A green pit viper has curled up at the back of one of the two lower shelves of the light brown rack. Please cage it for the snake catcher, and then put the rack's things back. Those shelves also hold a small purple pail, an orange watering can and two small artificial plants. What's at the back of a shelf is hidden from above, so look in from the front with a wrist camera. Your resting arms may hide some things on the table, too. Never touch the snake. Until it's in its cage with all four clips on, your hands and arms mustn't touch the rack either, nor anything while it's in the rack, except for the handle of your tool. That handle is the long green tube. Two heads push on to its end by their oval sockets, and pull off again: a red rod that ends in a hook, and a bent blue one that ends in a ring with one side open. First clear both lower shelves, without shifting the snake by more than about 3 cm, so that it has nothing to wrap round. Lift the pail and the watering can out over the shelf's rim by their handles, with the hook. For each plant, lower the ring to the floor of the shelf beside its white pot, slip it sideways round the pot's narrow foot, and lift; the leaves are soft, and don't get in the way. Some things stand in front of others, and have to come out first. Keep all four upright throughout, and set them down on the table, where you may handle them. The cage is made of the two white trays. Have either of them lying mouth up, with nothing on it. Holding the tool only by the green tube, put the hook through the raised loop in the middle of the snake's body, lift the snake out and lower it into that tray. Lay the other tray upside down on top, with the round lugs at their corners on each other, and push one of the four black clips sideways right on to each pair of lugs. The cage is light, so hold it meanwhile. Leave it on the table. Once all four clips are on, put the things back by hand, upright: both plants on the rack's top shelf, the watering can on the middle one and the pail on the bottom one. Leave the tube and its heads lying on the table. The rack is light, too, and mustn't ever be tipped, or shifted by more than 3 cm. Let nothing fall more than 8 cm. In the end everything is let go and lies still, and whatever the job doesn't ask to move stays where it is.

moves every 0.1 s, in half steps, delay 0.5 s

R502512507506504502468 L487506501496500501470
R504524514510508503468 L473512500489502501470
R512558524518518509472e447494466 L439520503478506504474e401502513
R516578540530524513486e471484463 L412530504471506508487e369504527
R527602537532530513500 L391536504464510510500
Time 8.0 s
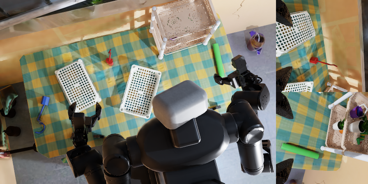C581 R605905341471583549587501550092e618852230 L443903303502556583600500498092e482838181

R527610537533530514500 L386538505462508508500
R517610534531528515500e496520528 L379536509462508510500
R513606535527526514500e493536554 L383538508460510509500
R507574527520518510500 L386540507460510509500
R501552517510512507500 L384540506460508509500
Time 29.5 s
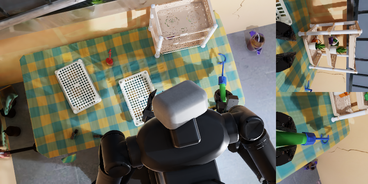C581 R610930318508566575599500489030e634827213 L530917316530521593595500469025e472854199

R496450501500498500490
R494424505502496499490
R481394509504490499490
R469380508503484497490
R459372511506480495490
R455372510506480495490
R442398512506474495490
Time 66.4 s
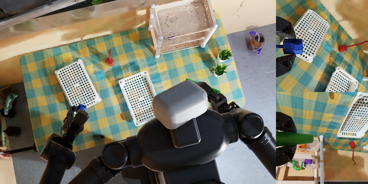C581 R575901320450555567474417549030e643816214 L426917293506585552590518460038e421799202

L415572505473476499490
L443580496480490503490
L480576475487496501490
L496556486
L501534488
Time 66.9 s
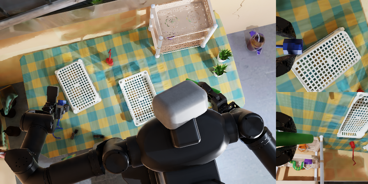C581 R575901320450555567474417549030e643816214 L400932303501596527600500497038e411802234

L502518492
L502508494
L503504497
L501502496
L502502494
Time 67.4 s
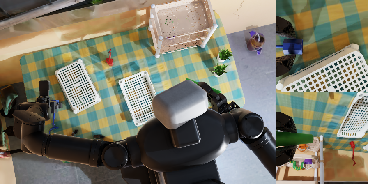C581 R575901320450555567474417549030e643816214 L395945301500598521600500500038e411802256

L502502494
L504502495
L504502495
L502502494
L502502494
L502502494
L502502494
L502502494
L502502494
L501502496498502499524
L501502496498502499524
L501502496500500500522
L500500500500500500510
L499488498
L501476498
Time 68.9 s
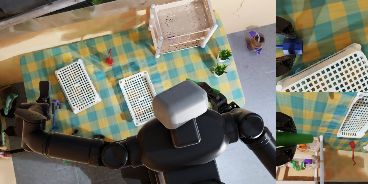C581 R575901320450555567474417549030e643816214 L395946301500598521600500500039e412803257

L500446500
L501424498
L518424516508496502500
L538434534512494501500
L575460559517490499500
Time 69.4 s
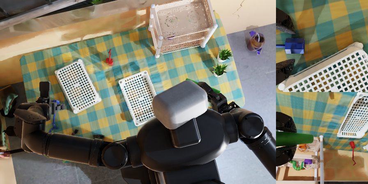C581 R575901320450555567474417549030e643816214 L396944300500598520600500499061e411801254

L594480579520488502500
L612492580520490502500
L615498577518490501500
L616502575518490501500
L615502577518490501500
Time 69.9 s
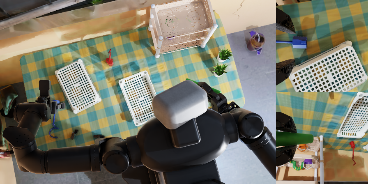C581 R575901320450555567474417549030e643816214 L402929304497597526600502504061e409796243

L618502574518490501500
L618502574518490501500
L620504574518490501500
L620504576518490501500
L616504573516490501500
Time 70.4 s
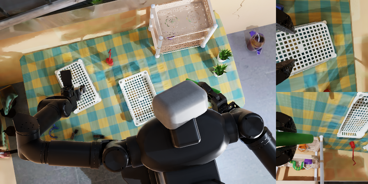C581 R575901320450555567474417549030e643816214 L431927328489589544598503518061e412800257

L609502571516490501500
L581502552512492501500
L555502533508496500500
L524500517
L508500507
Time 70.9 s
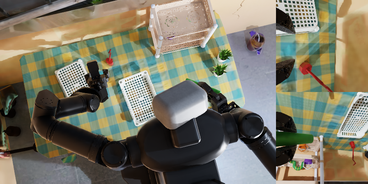C581 R575901320450555567474417549030e643816214 L456927345482581556596502528061e420810275

hold
hold
hold
L499504504
L498510506
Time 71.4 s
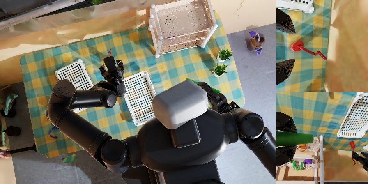C581 R575901320450555567474417549030e643816214 L468927353479577561595500532061e429818285

L497524510
L496536513
L495544517
L495546517
L495544517500502500500
L494542515
L495530511
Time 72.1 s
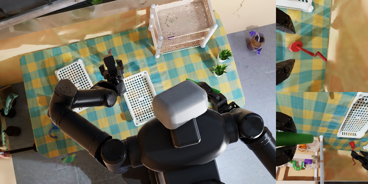C581 R575901320450555567474417549030e643816214 L467931355479577561595500532061e431820285

L498520506
L501510502500500500460
L500504500500500500460
L500500500500500500460
L500500500500500500465
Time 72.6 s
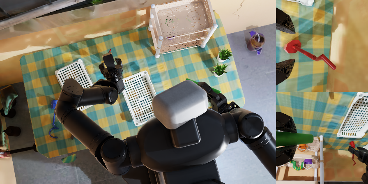C581 R575901320450555567474417549030e643816214 L465941359480576561595500532061e435826287

L500500500500500500468
L500500500500500500468
L500500500500500500468
L500488500
L500476500
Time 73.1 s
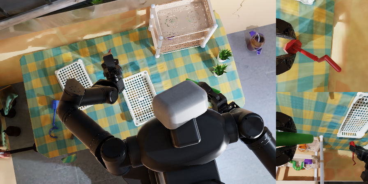C581 R575901320450555567474417549030e643816214 L465943359479576561595500532033e436827287

L500448500500502500490
L499430496500504500490
L500422485503512497490
L501426473504516495490
L500434458504520495490
L503436455504524493490
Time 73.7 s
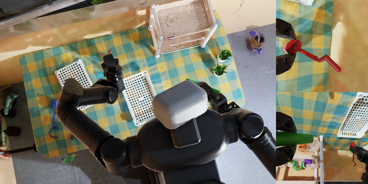C581 R575901320450555567474417549030e643816214 L465936359480577561595501531033e432822285

L498440449504524493490
L497438453504524493490
L499438452504522493490
L499434454506522493490
L501436452506524493490
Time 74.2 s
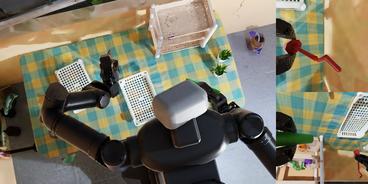C581 R575901320450555567474417549030e643816214 L467919351495575566599495513033e420809274

L499436454506522493490
L498436456505522491490
L500434458505522491490
L498430462509520492490
L500426463509520492490
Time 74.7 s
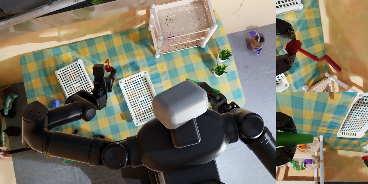C581 R575901320450555567474417549030e643816214 L468905339514572568599490491033e412801254

R491496502492500506490 L503432468510518488490
R483492501484500512490 L506436473511518484490
R460482507470496525490 L528464477511512468490
R443478509454494537490 L546482486513508454490
R435468517450494542490 L562512487510504443490
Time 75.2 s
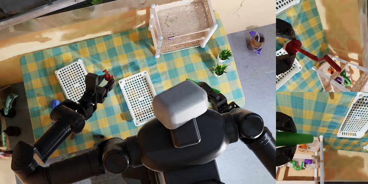C581 R575902320449555566475417550030e644817216 L470888325536567564593482466033e413803219

R435468517448494543490 L569520493510502438490
R465484515470496525490 L547524489503502461490
R463486514470496525490 L541526489502502465490e503546526
R470492502476498518490 L537508500505502468490e517558507
R461484512470496525490 L555518497507502454490
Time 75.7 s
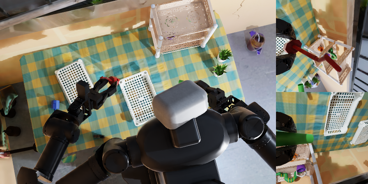C581 R562897320430558542496438579030e649823225 L481880322563538567576455454033e419810208

R443478504450496537490 L572510502512502437490
R433472516446496543490 L584518504512502429490
R435482508464496531490 L577514508513500433490
R443490504480498517490 L573516508511500434490
R459494497491498508490 L554514507507500454490
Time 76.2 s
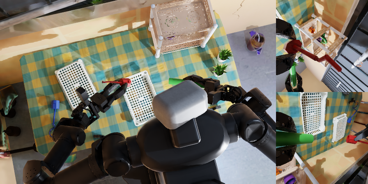C581 R553893321418551525505462592030e650832236 L491883321573513567558436449033e424823213

R474498497 L537510509504500472490
R488500499 L515502506502500486490
R494498500 L505500504
hold
hold
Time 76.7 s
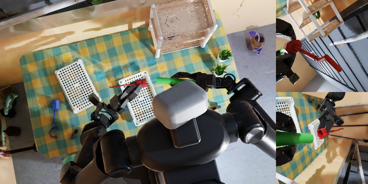C581 R539889322407536510508492599030e646843245 L510887320568464564514421441033e447852214

hold
R498500499
R494500498
R488498497499502502490
R485496496499504504490
R483498495
R485500496
R489498495
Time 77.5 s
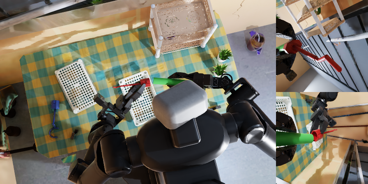C581 R537889321407536510508492599030e645844246 L511887321566461564511420441033e452855216

R494498492
R496500493500494500490
R495502496498490499490
R494502507500480500490
R492502512500474500490
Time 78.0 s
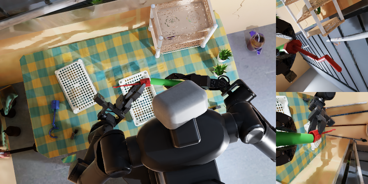C581 R533889320407534512510492599030e644845246 L511887321566461564511420441033e452855216

R492502514500472500490
R492502514500474500490
R495502511500482500490
R496502507500488500490
hold
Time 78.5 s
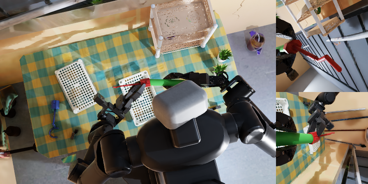C581 R532889321406534500497492600030e643847252 L511887321566461564510420441033e452855216

hold
hold
hold
hold
hold
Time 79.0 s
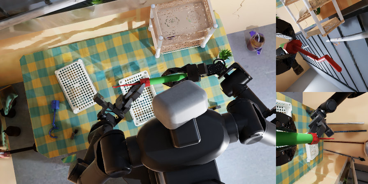C581 R531889324407534487483492598030e641851263 L511887321566461564511420441033e452855216

hold
R495502496
R490500497
R480500498
R472500496
R468498495
R468498497
R474498497
R482498497
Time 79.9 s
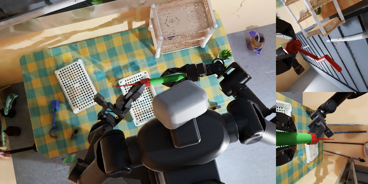C581 R529889323407534486483492598030e640852264 L511887321566461564511420441033e452855216

R490498499
R492498498 L505500497
R495498496 L507500498
R495498496 L507500498
R495498496 L507498498
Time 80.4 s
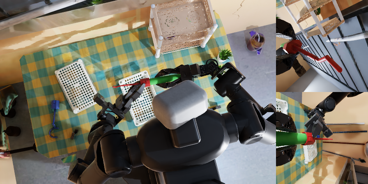C581 R523889323407534487483492598030e638854265 L510887321566461564511420441033e452855216

R495498496 L507498498
R495498496 L507498498
R495498496 L507498498
R495498496 L507498498
R495498496 L507498498
R495498496 L507498498
R495498496 L507498498
R495498496 L507498498
R499498498 L507498498500502500533
R503498497 L507498498500502500533
R504498499 L505500497500502500530
R503498503 L496506499499500502514
R503498505 L490512493
R503498503 L481516486
R516500501501508498490 L467530472498496506500
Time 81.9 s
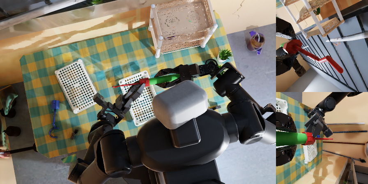C581 R523889322407534486483493598030e637854265 L512886321566460564510420440056e452855216

R530500496499514496490 L457538463497494510500
R563504483498528493490 L480550469499488527500
R592504477496542491490 L505554483502482544500
R613510468493550488490 L529552492503476555500
R619510470494552486490 L542550500504472559500
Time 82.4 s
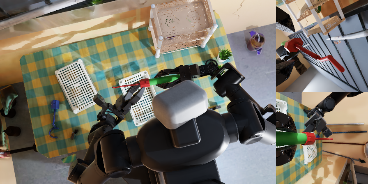C581 R524889322407534488485493599030e639851260 L509887318566460563511421439065e452855214

R622510481494554486490 L548548499504470559500
R620510495494556484490 L550548500503470561500e557498454
R620510516494558484490 L550548500503472561500e566500459
R618508530494558486490 L543546502506470560500
R611506542496554486490 L541544503504470557500
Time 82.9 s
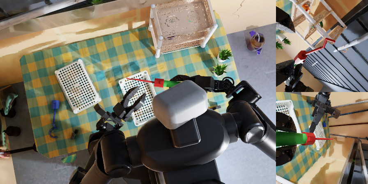C581 R549891317413543525525496597030e645834234 L513902315564489576556439444065e457852205

R601504548496552486490 L544544500503472555500
R572500539499538489490 L532532499502480538500
R543494525502522494490e504490499 L520522497500488523500
R521496512501510498490e519488507 L503516497499494512500e499502504
R508498502 L499510496e488502505
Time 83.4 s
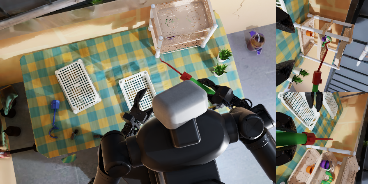C581 R575894322438554557565495576030e639819213 L525913316543514589589481459065e469852198

R503496503 L497508497
R503496503 L494506498
R503496503 L494506498
R503496503 L494506498
R503496503 L494506498
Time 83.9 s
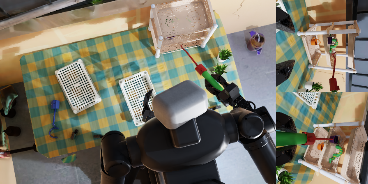C581 R585894328453558567578493562030e636817209 L531916316531520593595500468065e479853196

R501498502 L494506498
L494506498
L495506496
L496504499
hold
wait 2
